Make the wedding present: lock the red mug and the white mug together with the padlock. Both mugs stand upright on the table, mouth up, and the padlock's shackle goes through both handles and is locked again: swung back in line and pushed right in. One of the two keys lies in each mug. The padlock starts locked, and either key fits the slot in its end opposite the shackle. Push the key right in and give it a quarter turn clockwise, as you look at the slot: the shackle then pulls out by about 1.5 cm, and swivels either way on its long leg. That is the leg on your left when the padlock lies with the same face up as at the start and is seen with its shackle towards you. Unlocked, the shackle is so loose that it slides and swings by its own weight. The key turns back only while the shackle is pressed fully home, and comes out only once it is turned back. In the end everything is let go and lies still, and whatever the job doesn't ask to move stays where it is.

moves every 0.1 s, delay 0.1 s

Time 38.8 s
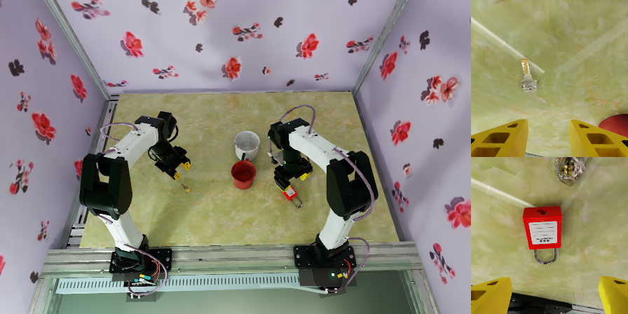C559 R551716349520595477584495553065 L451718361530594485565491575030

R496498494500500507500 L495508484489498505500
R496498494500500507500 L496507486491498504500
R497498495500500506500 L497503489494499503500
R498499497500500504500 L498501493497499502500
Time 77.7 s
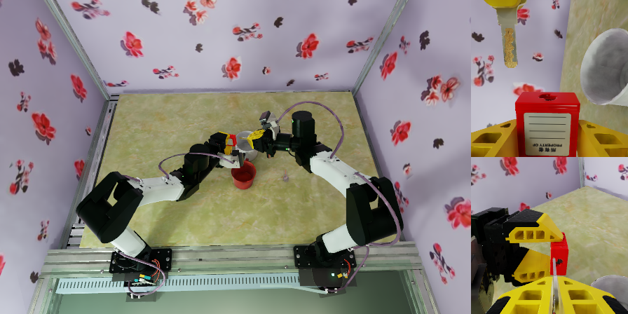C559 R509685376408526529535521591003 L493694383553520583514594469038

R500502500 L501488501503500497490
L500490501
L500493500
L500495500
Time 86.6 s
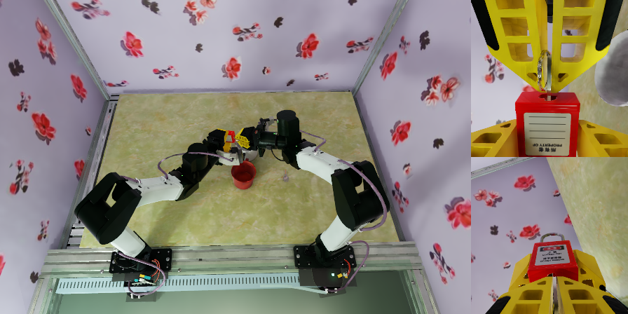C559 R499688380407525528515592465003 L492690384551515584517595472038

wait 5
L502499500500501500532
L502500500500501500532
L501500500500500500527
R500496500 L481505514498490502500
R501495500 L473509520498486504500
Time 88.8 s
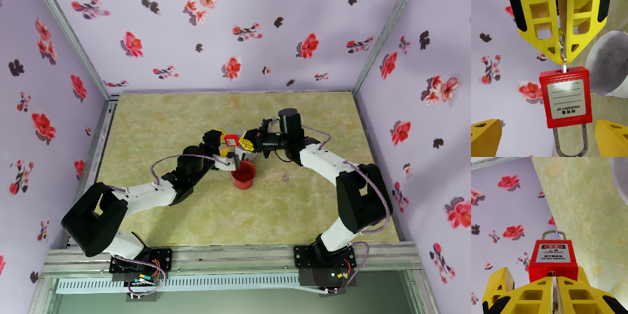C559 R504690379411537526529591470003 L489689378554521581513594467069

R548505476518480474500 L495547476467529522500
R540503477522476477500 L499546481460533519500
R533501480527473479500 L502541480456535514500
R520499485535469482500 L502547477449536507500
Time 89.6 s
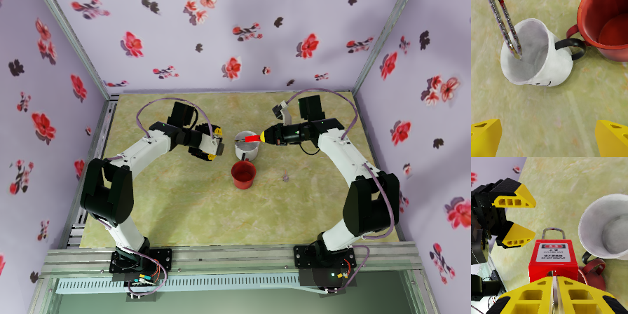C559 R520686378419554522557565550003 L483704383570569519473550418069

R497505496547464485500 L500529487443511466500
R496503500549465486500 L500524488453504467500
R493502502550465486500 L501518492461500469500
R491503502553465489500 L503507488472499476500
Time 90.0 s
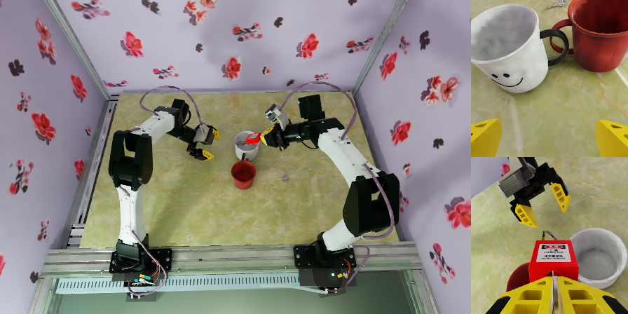C559 R520686378419554523540523589003 L480717387584552485474515405069

R490503503555465491500 L505500489480499482500
R490506500557466493500 L506496487485499487500
R489511494556466494500 L506496489488500489500
R488512489555467495500 L504499489488500491500
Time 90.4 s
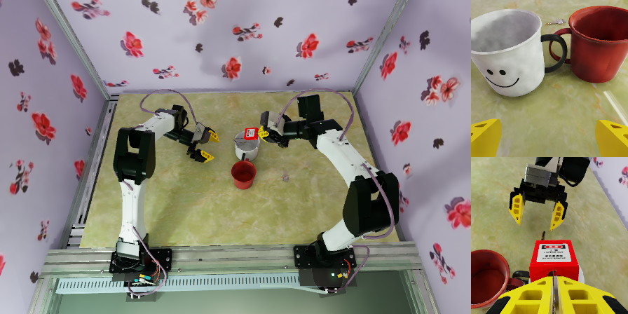C559 R519686382417550527511467594003 L480718387589541481476507403069

R487505489556468497500 L504500489489500492500
R487501490557471500500 L503502489488500493500
R488500490556473502500 L503502489488500493500
R490505488549478505500 L503502490489500494500
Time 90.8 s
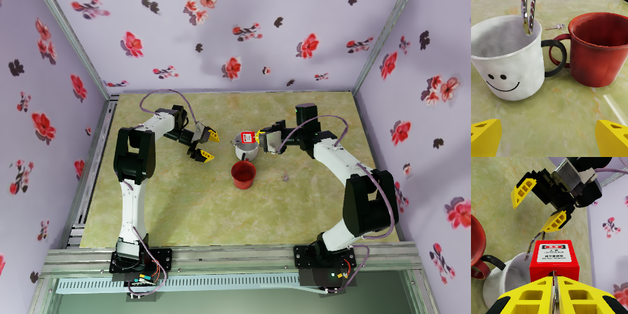C559 R516690382413541528485424563003 L481718386590538480476506403069

R492509488543482508500 L502500493492499495500
R494516487534486509500 L502496496496499496500
R496522488528489510500 L501496497498500497500
R497527489518491508500 L500499497
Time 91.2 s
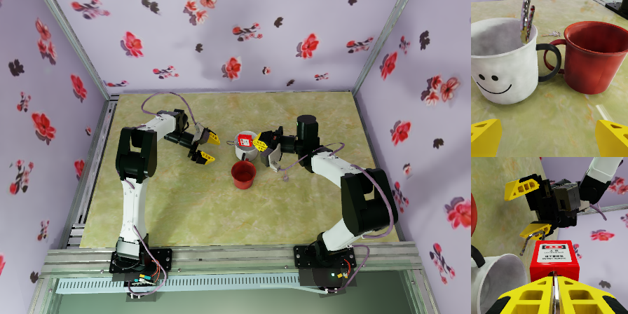C559 R514693380407524528483405525003 L482718385592532478476500403069

R498529487510492506500 L500500498
R499520488505494504500
R500516489501495503500 L500502500
R501514490498496502500 L500502500
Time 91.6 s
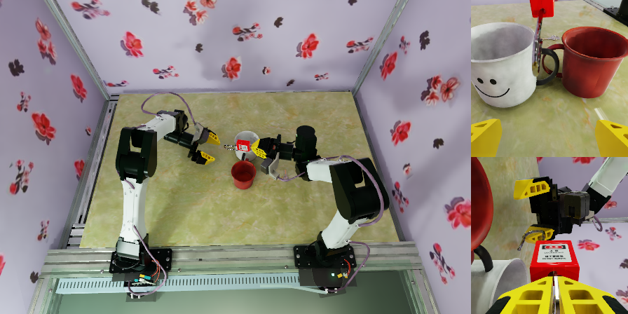C559 R513699379405515527487401510003 L482718384592531477476499403069

R501516490495496501500 L500502500
R502518490493497500500 L500502500
R502520490491498500500 L500502500
R503520490491498500500 L500502500
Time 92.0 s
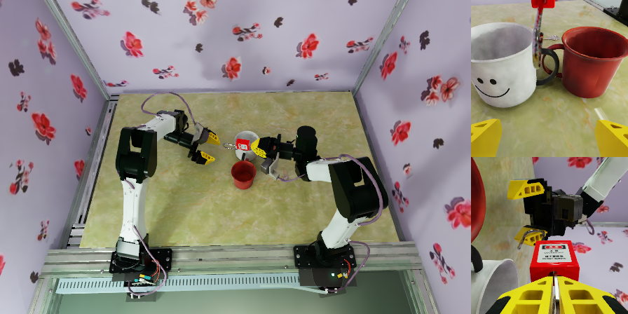C559 R513697379404512526489401505003 L482718384592531477476499403069

R503521490491498500500 L500502500
R502518492491498500500 L500502500
R502510496494499500500 L500502500
R502503499
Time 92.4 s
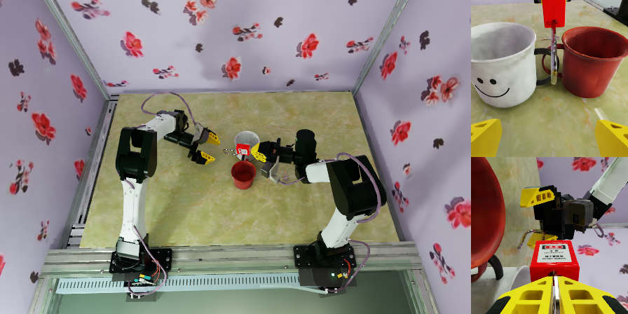C559 R513702376404514523488401510003 L482718384592531477476499403069

hold
hold
hold
hold
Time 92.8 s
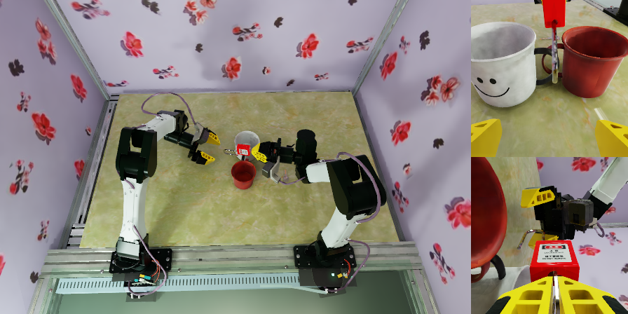C559 R513702376404514523489401511003 L482718384592531477476499403069

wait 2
R500504501506498499500
R501508502514496499500
R501511502513496499500
R500509502511498500500
R499504501509498500500
R499500501509499500500
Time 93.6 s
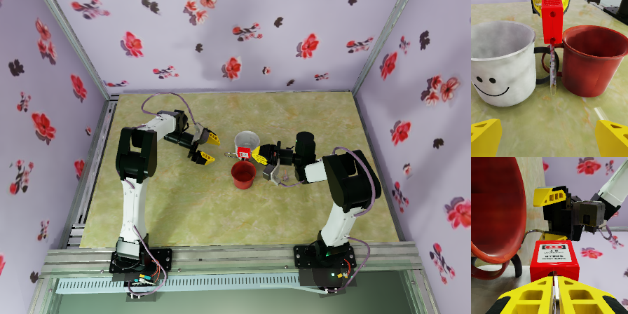C559 R514707376403514521487401508003 L482718384592531477476499403069

R499500501507499500500
R499502501506499500500
R499505500505499500500
R499506500505499500500
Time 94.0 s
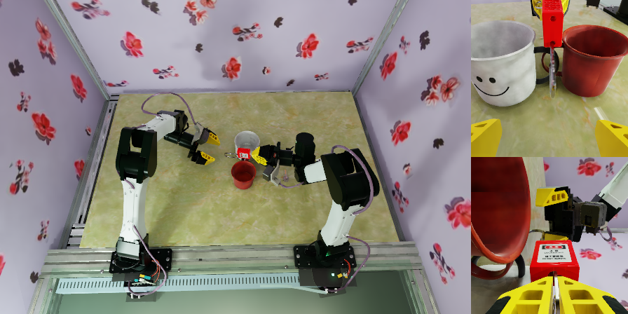C559 R514708377403514521487401506003 L482718384592532477476499403069

R499503500505499500500
R499499501506499500500
R499497501506500500500
R499497501506500500500
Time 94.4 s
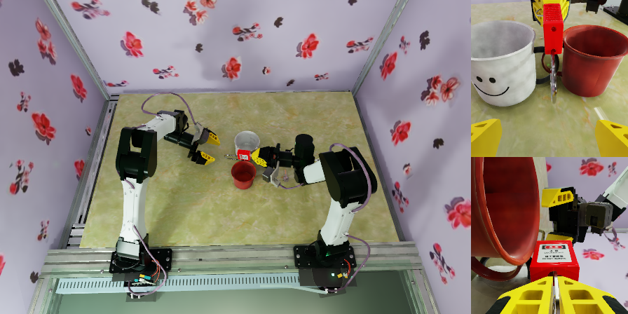C559 R514710376403514521487401507003 L482718384592532477476499403069

R499497501506500500500
R499497501505500500500
R499498501504500500500
R500499501503500500500
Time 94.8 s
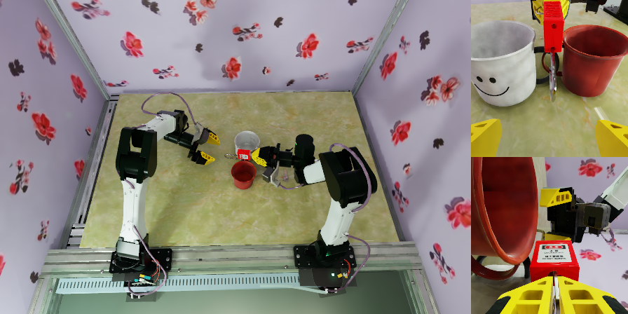C559 R514710376403513521487401504003 L482718384592532477476499403069

hold
hold
hold
hold
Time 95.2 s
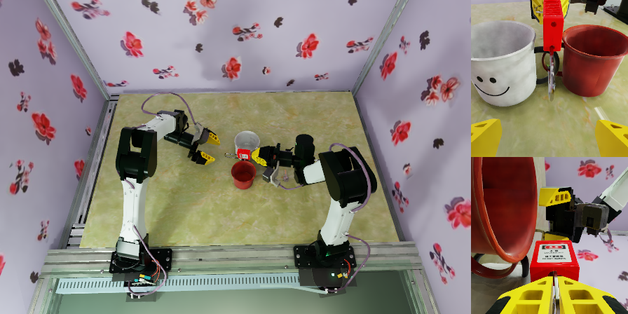C559 R514710377403513521487401501003 L482718384592532477476499403069

R501501500
R502501499
R503501499
R504500499
R506499499
R507499498
R508498497
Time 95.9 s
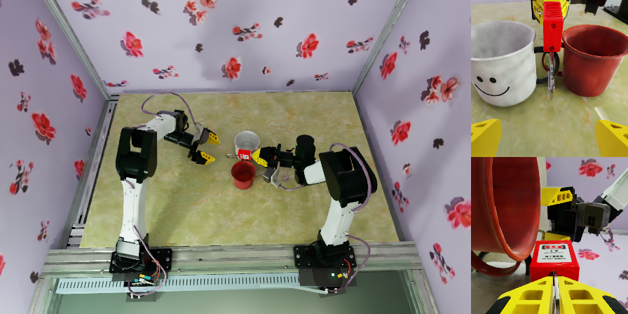C559 R515710376403513522487401502003 L482718384592532477476499403069

R509497497
R509496497
R510497497
R510497496
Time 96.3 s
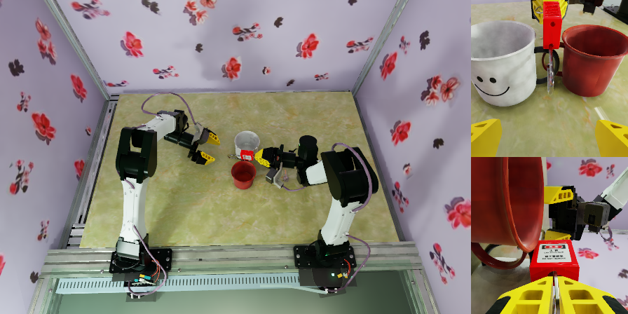C559 R517711376403513522487401501003 L482718384592532477476499403069

R511497496
R511497496
R511496495
R510495494
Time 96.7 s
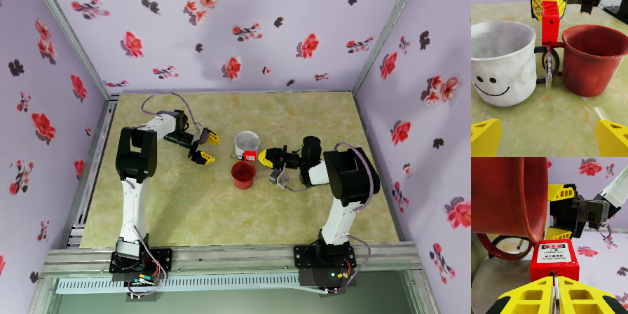C559 R520711376403512522487401500003 L482718384592532477476499403069

R510495494
R510495494
R510494494
R511494494
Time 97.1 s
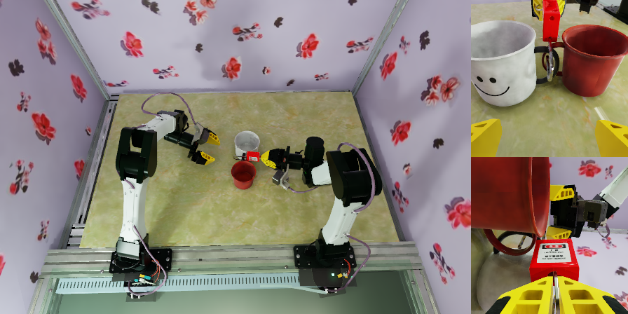C559 R523711375403512522487401499003 L482718384592532477476499403069

R511494495
R508495495
R505495495
R502495496
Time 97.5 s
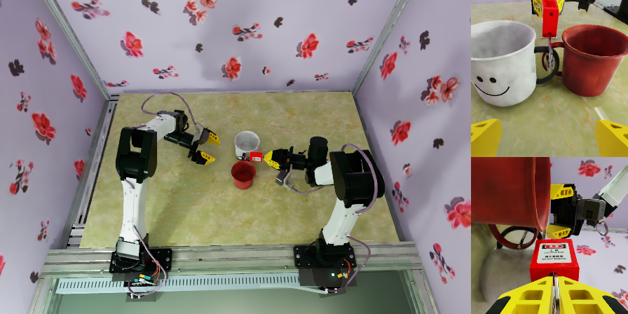C559 R525711375403512522487401499003 L482718384592532477476499403069

R502495496497499500500
R502495496497499500500
R502495496497499500500
R501495497
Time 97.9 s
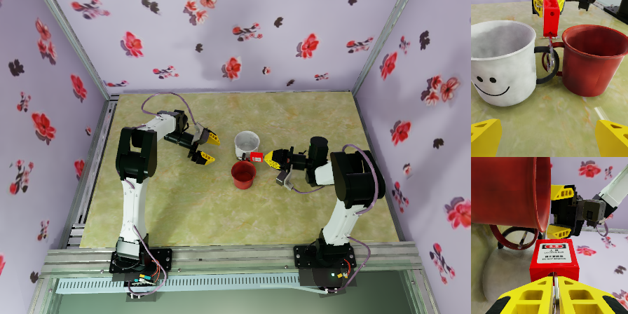C559 R526711374403512522487401499003 L482718384592532477476499403069

R501497498
R500498499
R500498500
R499497501
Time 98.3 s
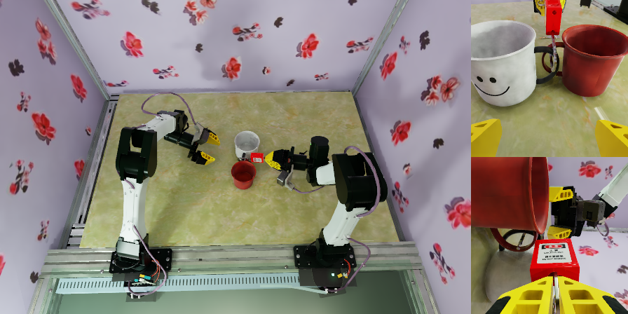C559 R526711373403513521487401503003 L482718384592532477476499403069

R499497501
R500497501
R500497501
R500497501
R500498502
R500499502
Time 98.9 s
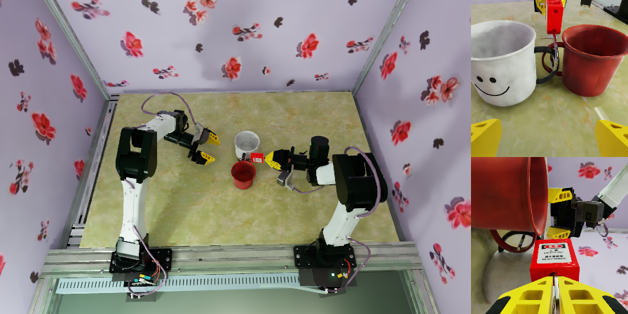C559 R526710373403513520487401502003 L482718384592532477476499403069

R500499502
R500499502
R501501501486504503500 L503500501502499498460
R502502501472507505500 L508501502504499496460
R505503502453509509500 L511499502504499494465
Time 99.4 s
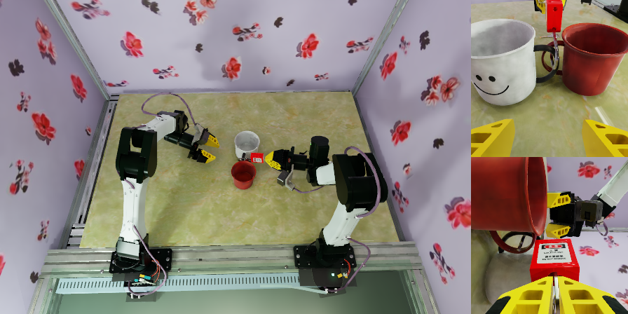C559 R526710373403513520488401507003 L482720384592532477476500403040

R507505504440510510500 L513492504505498492484
R508507506431511512500 L517488503504499490492
R507506507428511512500 L519485501504499489500
R505506506427511513500 L519479503505499488500
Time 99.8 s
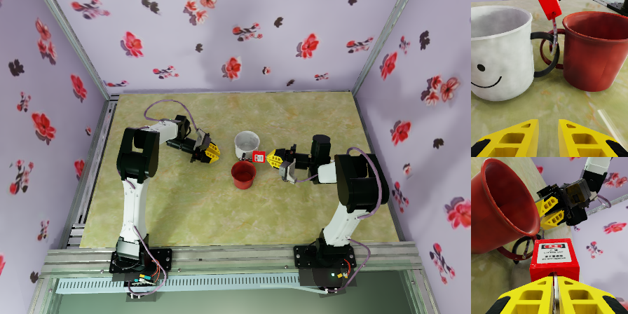C559 R528711375403515521500416554003 L484724383593529479478501403014

R504507504426510513500 L518477502505499488500
R503509502426510514500 L516472504506499489500
R502510501425510514500 L515468505507500489500
R501512499425510515500 L514466505507500489500
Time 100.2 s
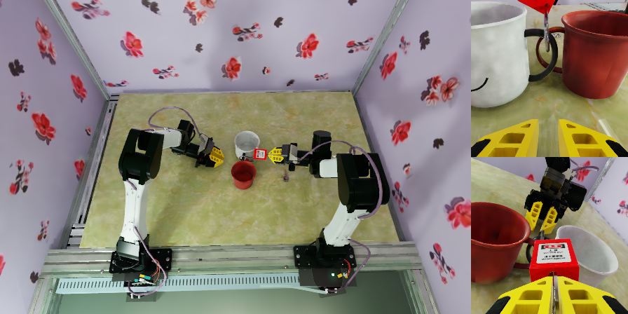C559 R529711376404517521514466593003 L488728381595523480479499402014

R501513499426509515500 L513467504506500490500
R500515497425509516500 L512469502505501491500
R499517496424509516500 L511469502505501491500
R497517494424508516500 L509469501504501492500
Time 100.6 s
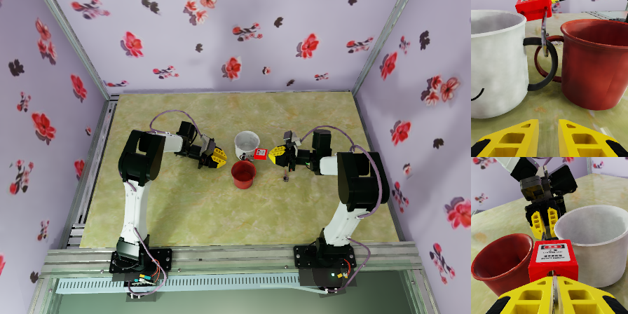C559 R529712376403517520524531592003 L490727380596518481480499402014

R495515494425508516500 L508470500503501493500
R494515492425508516500 L507469502503501494500
R493514490425508516500 L506469502504502494500
R493514489438506513500 L505470501504502495500
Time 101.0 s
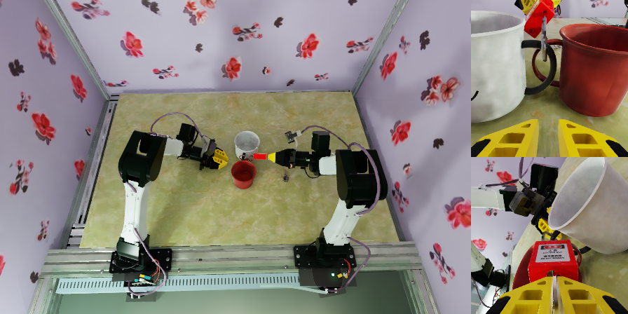C559 R529713376403516518523585547003 L491727379597516481481496402014

R493515487449504511500 L505471502505502495500
R494514488466501507500 L505471502506502495500
R494513489479499505500 L505471502506502495500
R495513491488499503500 L504472501506502495500
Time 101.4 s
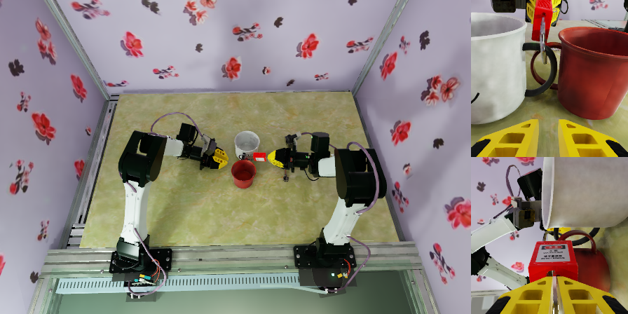C559 R528713375403515518516599505003 L492726379597515481481495402014

R495513491492498502500 L504475501506502496500
R495513491494498501500 L502484501504501497500
R495513491495498501500 L501495500
R496512492495498501500
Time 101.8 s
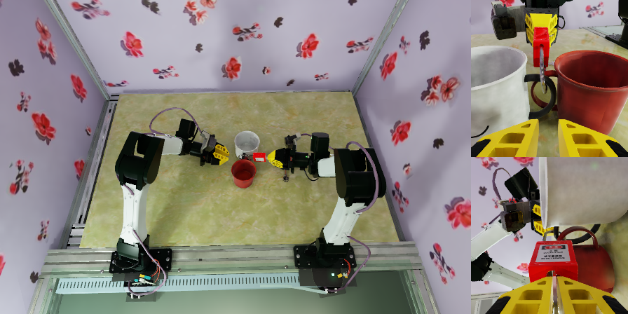C559 R528714374402514517514599500003 L493719379597512480479501402014

R498507494497499501500 L500503500
R499502498 L500502500
L500502500
L500502500
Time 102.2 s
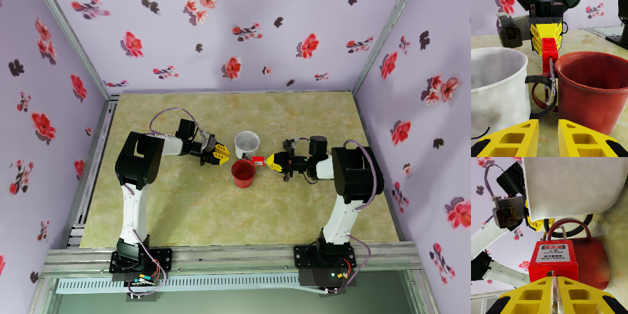C559 R527716372402514515513599496003 L493719379597511480480501402014

L500503500
L500502500
L500502500
L500502500
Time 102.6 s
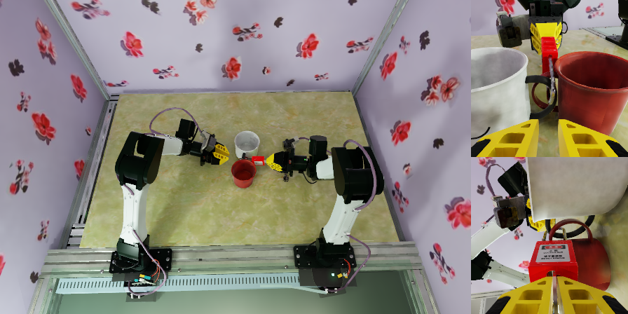C559 R527716372402514515513599497003 L493719379597511480480501402014

L500502500
R500500501 L506499502506497497500
R501500502 L513496505512493494500
R501501503 L517494503511492493500
R501500505 L520487509511491492500
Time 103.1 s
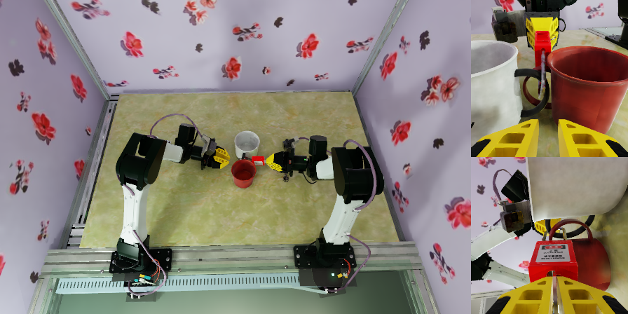C559 R527716372402514515513599497003 L494721377598510481481502402014

R501500506 L517493510505492495500
R502499506 L512503508498493498500
R502499507 L507509508494494501500
R502498507 L506511508495494502500
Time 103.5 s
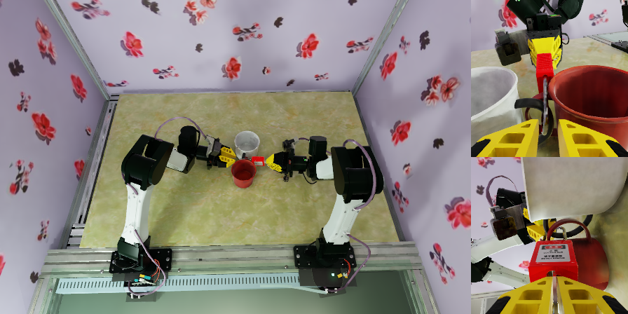C559 R527717372402514515513599496003 L499717376599505484483508402014

R502498507 L508513507496494502500
R502497507 L507514507498495502500
R502497507 L508514507498495502500
R501498506 L508514508499495502500
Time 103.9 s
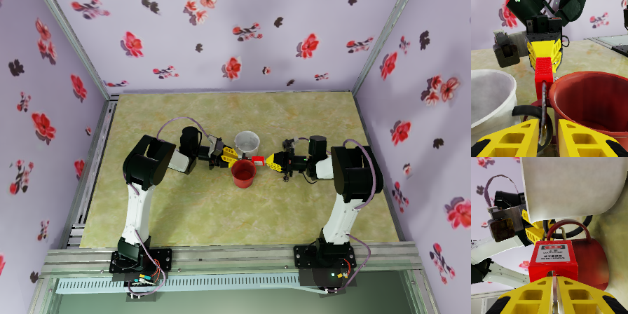C559 R527717373402514515513599496003 L501717376599505484483505402014

R501499502 L508513509499495501500
R500500501 L506513509499495501500
L504512509499495501500
L503511510499495501500
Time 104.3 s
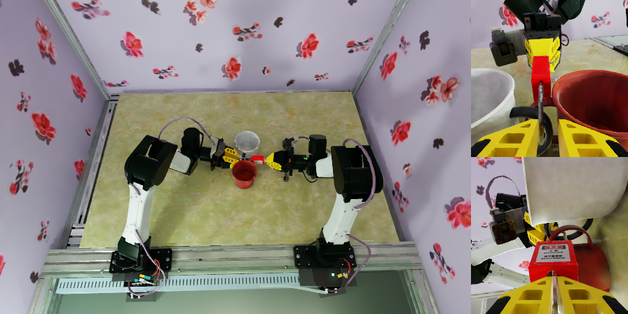C559 R527716374402514515513599496003 L502718376599505484484504401014

L503510509500495501500
L503511509500496501500
L502509508500496501500
L502503508501497500500
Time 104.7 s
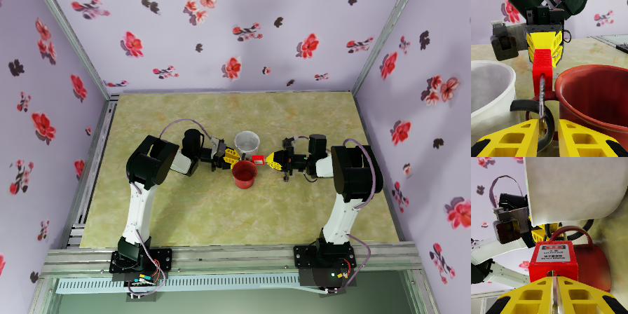C559 R527716374402514515513599496003 L503720376599506486486503401014

L501498506
L501497504
hold
hold
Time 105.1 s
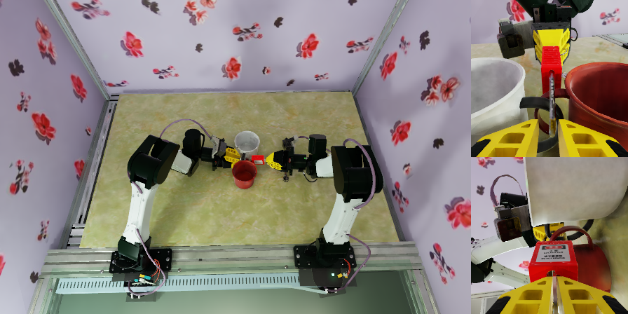C559 R527716374402514515513599496003 L503720378599506489488504401014

hold
hold
L499501500500501500485
R501500501 L499500500500501500485
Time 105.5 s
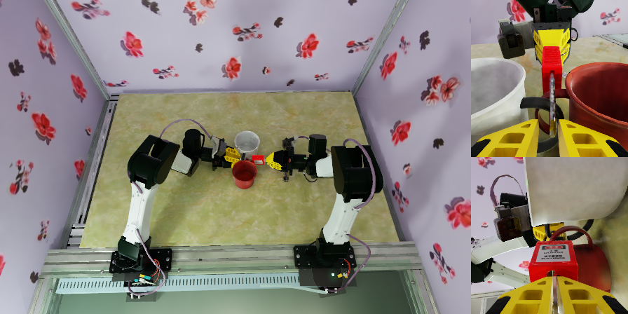C559 R527716374402514515513599496003 L503720378599506489488504401009

R501500503498500500500
R501499505496501500500
R501500506494501500500
R501501506492501501500 L499502498
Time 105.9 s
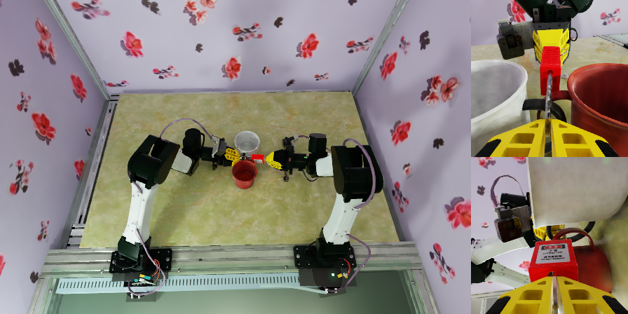C559 R527716375402514515513599496003 L503720378599506489488505401004

R501502505493501501500 L499502497
R501501504495501500500 L499502497
R502501503496502500500 L499502496
R502501503497502500500 L499502496
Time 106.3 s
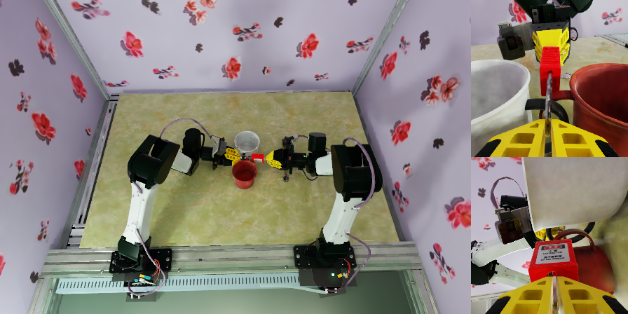C559 R527716375402513514513599493003 L503720379599506489489505401004

R502501503497501500500 L499502496
R502501503 L499502496
R502501503 L499501497
R502501503 L499501496
